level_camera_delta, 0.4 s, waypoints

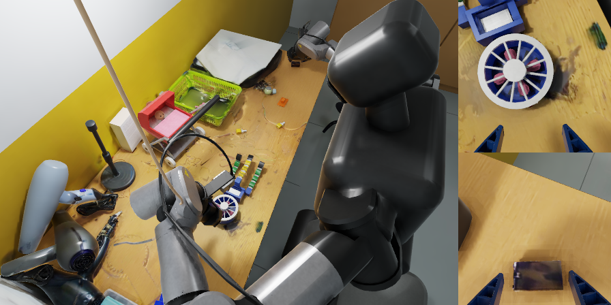R 337 830 1178, 1 79 61, 100 0 -1, 51. L -45 744 333, 32 90 28, 67 0 -75, 45. Camera 866, 0 81 59, 100 0 0

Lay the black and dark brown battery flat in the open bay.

R501515504500502500501 L500500500500500500501
